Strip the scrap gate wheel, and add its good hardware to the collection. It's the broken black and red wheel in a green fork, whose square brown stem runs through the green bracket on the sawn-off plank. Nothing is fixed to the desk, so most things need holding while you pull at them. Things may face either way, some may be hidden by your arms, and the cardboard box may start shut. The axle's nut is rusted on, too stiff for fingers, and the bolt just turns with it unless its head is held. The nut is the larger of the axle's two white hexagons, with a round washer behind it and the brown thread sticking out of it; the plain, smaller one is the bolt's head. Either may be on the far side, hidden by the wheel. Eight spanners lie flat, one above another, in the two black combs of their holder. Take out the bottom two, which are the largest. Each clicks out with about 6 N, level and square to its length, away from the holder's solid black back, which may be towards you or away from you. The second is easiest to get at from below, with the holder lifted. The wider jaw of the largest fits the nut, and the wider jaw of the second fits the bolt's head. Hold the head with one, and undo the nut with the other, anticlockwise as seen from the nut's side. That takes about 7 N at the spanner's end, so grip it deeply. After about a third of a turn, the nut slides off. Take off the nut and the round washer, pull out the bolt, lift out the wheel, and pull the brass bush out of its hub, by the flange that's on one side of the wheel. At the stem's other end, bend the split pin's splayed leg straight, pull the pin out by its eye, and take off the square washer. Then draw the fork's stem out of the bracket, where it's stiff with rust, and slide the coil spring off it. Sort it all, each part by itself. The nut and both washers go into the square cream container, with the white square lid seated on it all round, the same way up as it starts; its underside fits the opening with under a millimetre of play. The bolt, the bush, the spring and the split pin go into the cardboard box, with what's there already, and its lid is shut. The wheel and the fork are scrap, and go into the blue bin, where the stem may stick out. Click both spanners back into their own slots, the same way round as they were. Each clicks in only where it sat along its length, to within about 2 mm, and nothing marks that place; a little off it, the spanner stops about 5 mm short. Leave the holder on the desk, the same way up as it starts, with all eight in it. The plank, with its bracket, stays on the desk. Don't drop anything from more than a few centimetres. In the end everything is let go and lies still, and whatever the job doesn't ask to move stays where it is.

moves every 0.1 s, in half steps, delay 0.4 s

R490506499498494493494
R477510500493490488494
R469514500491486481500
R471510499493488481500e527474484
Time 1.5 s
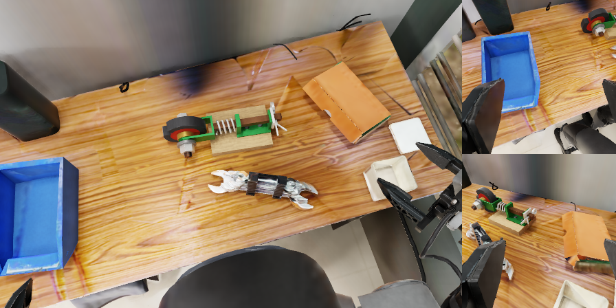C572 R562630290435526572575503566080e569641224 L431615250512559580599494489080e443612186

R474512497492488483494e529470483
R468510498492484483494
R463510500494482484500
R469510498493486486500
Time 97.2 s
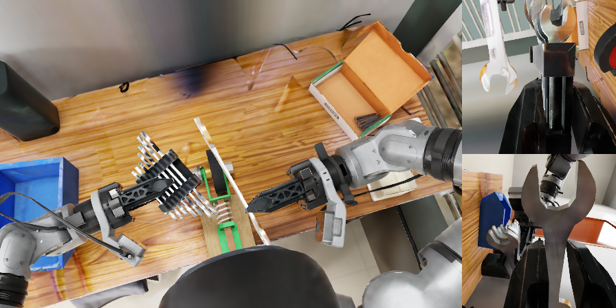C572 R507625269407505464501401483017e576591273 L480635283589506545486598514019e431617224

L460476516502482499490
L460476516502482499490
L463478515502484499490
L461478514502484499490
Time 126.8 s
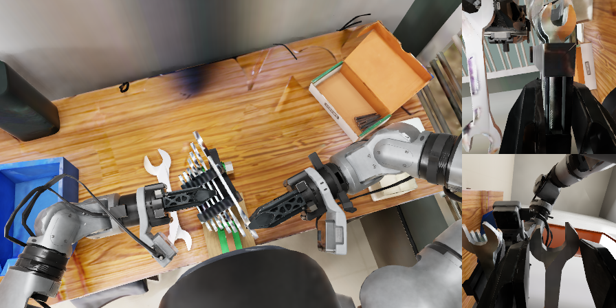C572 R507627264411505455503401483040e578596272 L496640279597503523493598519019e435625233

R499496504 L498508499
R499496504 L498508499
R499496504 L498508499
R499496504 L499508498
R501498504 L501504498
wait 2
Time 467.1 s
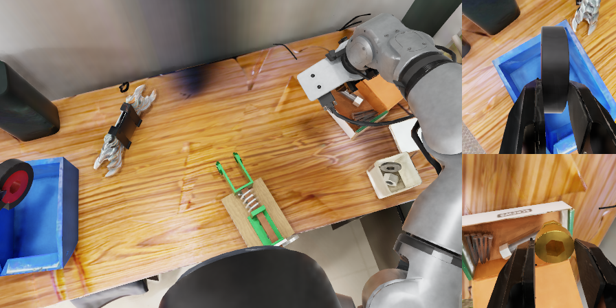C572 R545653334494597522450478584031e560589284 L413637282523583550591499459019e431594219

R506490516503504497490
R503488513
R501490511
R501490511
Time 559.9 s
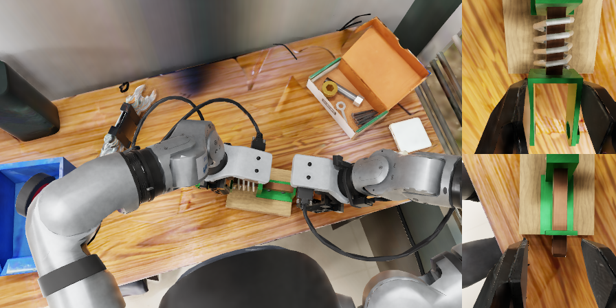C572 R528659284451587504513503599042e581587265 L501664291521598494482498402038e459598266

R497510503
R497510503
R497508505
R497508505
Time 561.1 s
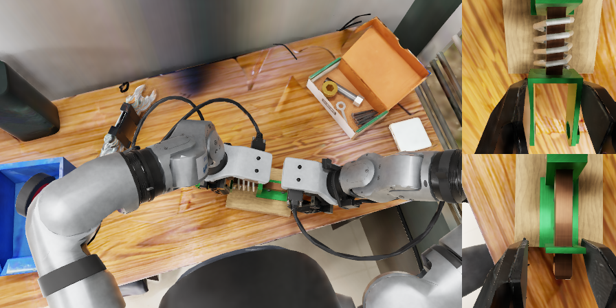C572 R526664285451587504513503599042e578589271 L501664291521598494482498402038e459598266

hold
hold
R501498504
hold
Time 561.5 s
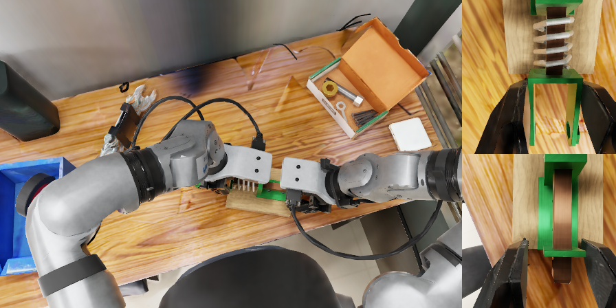C572 R525665285451587505513502599042e577590272 L501664291521598494482498402038e459598266

R501500502502500501460
R501500502502500501460
R500500500500498500472
R502500501500500500475
R502500501500500500475
R500500500500498500475
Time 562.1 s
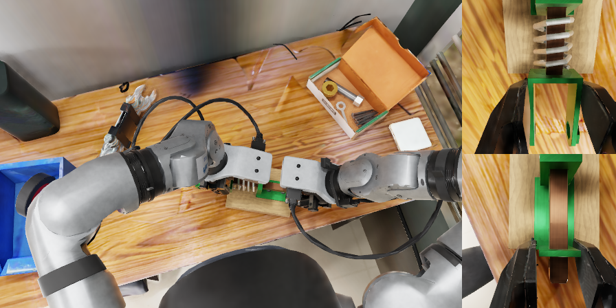C572 R525665286451587506514501599027e577590272 L501664291521598494482497402038e459598266

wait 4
R503500497 L496500501501498502490
R505500497499498496490 L494500500501498504490
R509500496 L491500502500500506490
R513500497498500491490 L489500501502500509490
R515500498500500492490 L485500502502500509490
R515502498500500492490 L478500504502498509490
R518502496500500494490 L472502505500498508490
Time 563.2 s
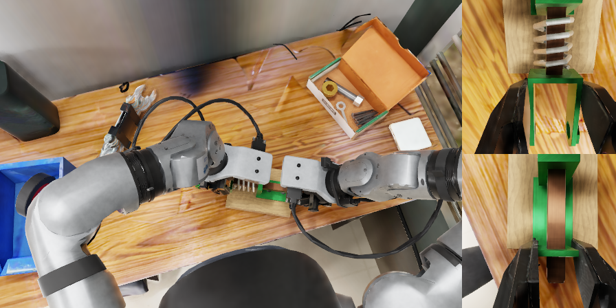C572 R526665286451587506514501599026e577590272 L501664291520598494482498402038e459598266

R519504497500500494490 L467504506500498506490
R523504498500500494490 L461504506500496508490
R527506501500500494490 L454504510502496509490
R530508498498502491490 L452506510501494511490
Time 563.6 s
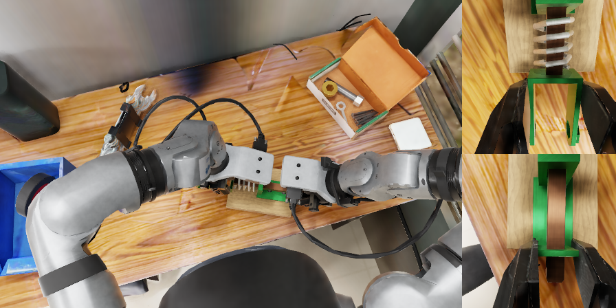C572 R526664286452587506513501599026e577589271 L501663291520598495481498402038e459597266

R523506500500502494490 L458504509502496507490
R523506500500502494490 L463502509502496507490
R523504500 L463502509
R523506498 L465504507
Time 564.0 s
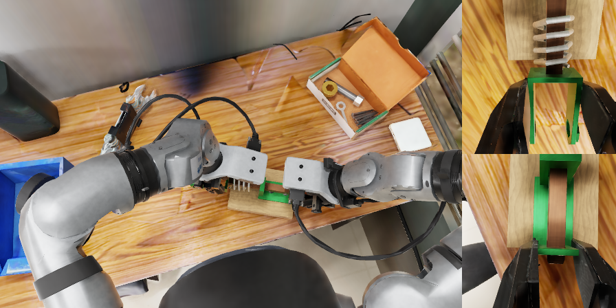C572 R527664285451587505513502599026e578589270 L498663292519598494480498402038e457597265

R523506500 L465504507
R520506501 L469504506
R520506501 L471504507
R521506499 L469504506501496504490
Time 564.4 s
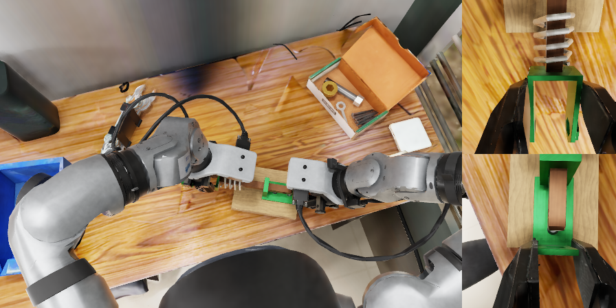C572 R528664285452588504513502599026e579589269 L494663292518598494481498402038e455596264

R521506499 L469504506501496504490
R520506501 L469504506501496504490
R518506501 L471504507501496504490
R520506501 L471504507498496506490
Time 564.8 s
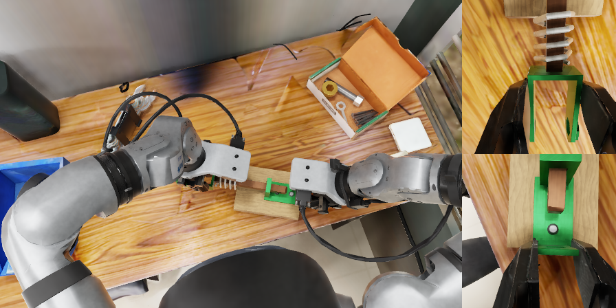C572 R529664285452588504512502599026e579588268 L491663293518598494480498402038e454596263

R520506501 L474504505500496506490
R520506501502502494490 L473504507500496506490
R520506501502502494490 L472506505501496504490
R520504501 L471504507501496504490
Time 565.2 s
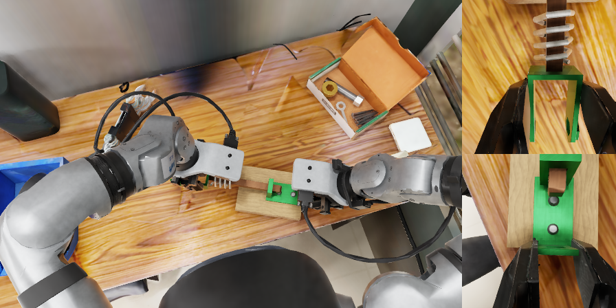C572 R530664285452588504512502599026e580588268 L489663293519598494480498402038e452596262

R519504499 L472504505500494506490
R518506501 L472504505500494506490
R518506501 L470504504500494506490
R518506501 L469504506500496506490
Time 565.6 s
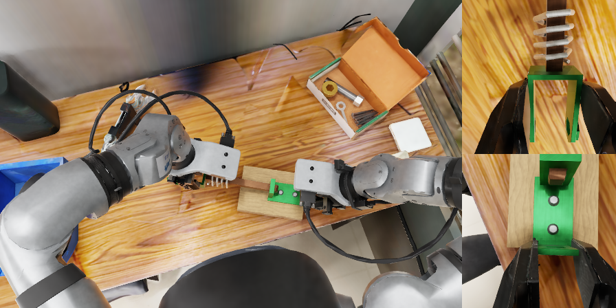C572 R531664285452588504512502599026e580588267 L488663293519598494480498402038e451596262

R518506501 L474506505
R516506500 L491502502
R515504500 L496502501
R513504499
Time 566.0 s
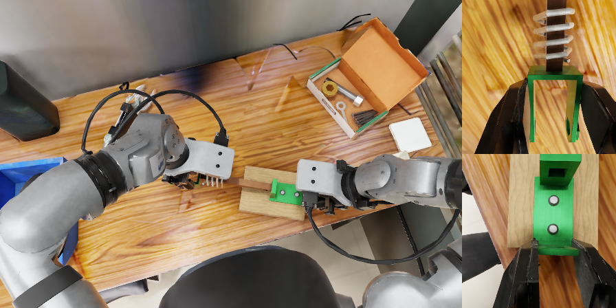C572 R532664285452588505512501599026e581588266 L484663294517598495482498402038e450596261

R513504499
R513506499
R512506501
R513506499
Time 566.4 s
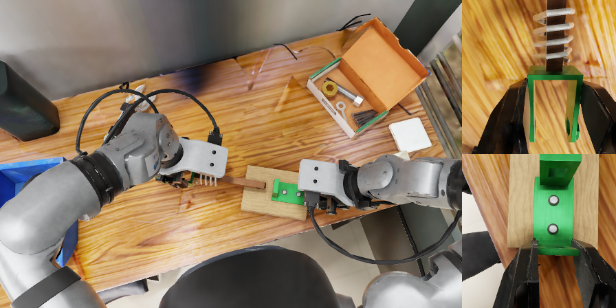C572 R532664285452588505513501599026e581588266 L483664294516599495483498402038e450596260

R511504499
R511504499
R511506499
R512506501
R511504499
R511504499
R511506499
R512506501
R511506499
R511504499
R511504499
R511506499
R510506501
R511504499
R511504499
R511506499
R511506499
R511504499
R504502499501500498519 L490494497501492498490
R499500502502500501519 L481488493501486496490
R499498504501500502516 L489478495500474494490
R497498503 L506470502500470492490
L516468509502470492490
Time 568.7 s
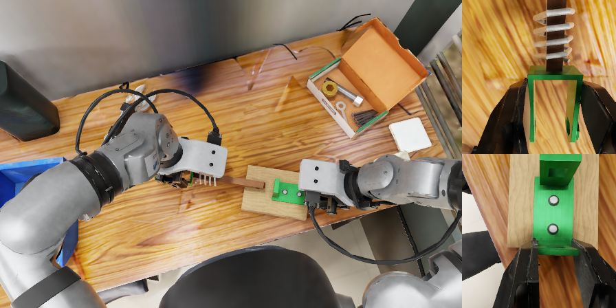C572 R533664285453588505513501599027e581588266 L482664294516599495483498401038e449596260

R506490500 L512472507502474494490
R513480497 L511476505502478494490
R519472499 L511476505502480494490
R516470494 L511476507502480494490
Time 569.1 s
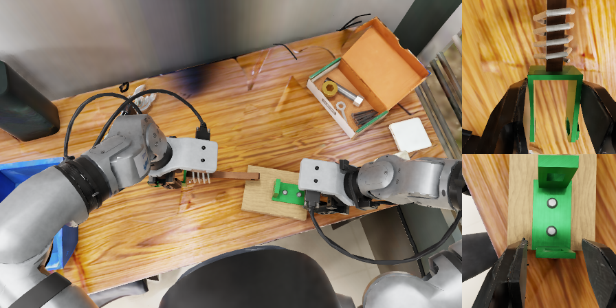C572 R532664285452587506513501599043e581588265 L479661294518598497497497400038e447595258

R516470494 L511476507501482496490
R511480497 L509482505501488496490
R507472498508494500500 L511472507502476494490
R504460501514490502500 L516462510502464492490
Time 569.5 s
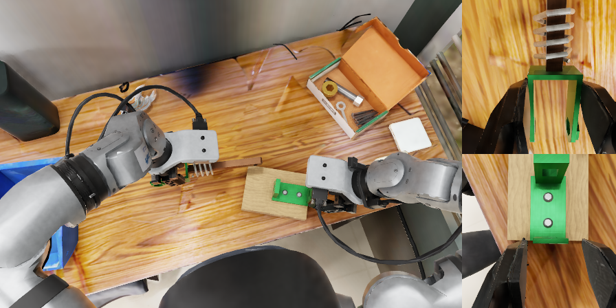C572 R535661285452587506515501599043e583587261 L480658295521598500511498401038e447593258

R492464506526486505500 L514462510502464492490
R477480508530480504500 L513470506502472494490
R471490509529482506500 L509478505502482494490
R471494507529482506500 L507484506501490496490
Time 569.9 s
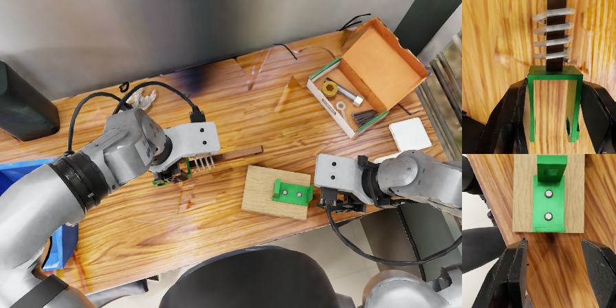C572 R537656285451587508514499599043e585587256 L481655296523597503523497403038e447592258

R469494506529482506500 L505488505
R470494504528482505500 L503490505
R469494506527484507500 L506492502
R469494506531482508500 L506492502
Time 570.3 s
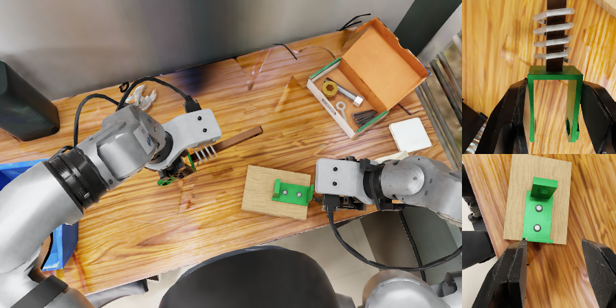C572 R534652286447583517506483598043e586587251 L482651297525597506538497407038e448591257

R472494505527484507500 L506494502
R470492504529482508500 L506494502
R467492506529482508500 L506494502
R470494504527484507500 L506494502
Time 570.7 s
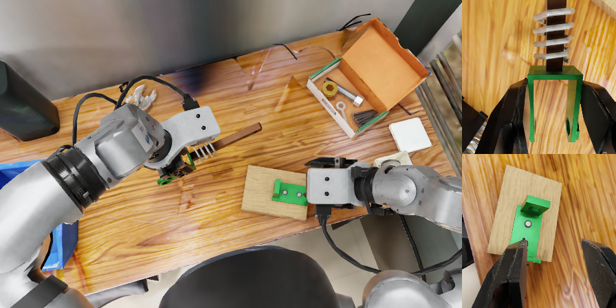C572 R529651288442577526498467594043e586587253 L482650297525597507539497408038e448591257

R471494507529484508500 L506494502
R473494509531484508500 L506494502
R475494508529486506500 L504496501
R473492509529486506500
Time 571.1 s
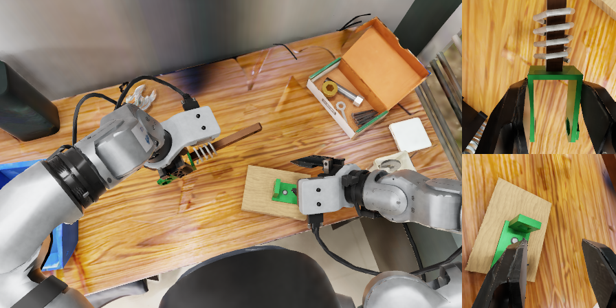C572 R524650289436570532491451587043e585587258 L482650297525597507539496408038e448591257

R473492509531484506500
R473492507528484505500
R476492512531486506500
R472490513533486507500e490520522
